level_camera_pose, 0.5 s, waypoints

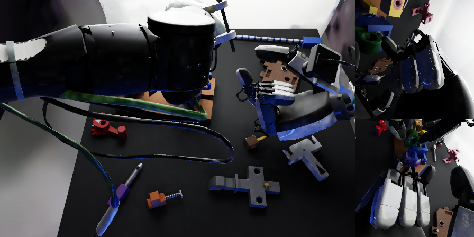R 112 354 348, -46 8 88, 60 -70 38, 25, tips 40 97 67, 43 47 72, 23 74 4, 38 72 -9, 49 71 -26. L 5 373 339, 24 97 -5, 18 1 98, 30, tips 34 -100 74, 34 -43 76, 17 -76 7, 31 -76 -4, 42 -80 -24. Camera 463, -2 83 56, 100 3 0
R528588337454508588560430538025t500500500i500500500m500500500r500500500l500500500 L501593335524597495518501598030t500500500i500500500m500500500r500500500l500500500

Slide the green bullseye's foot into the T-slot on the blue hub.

R528588337454508588560430538031t500499500i500501500 L500588335524597495518501598038
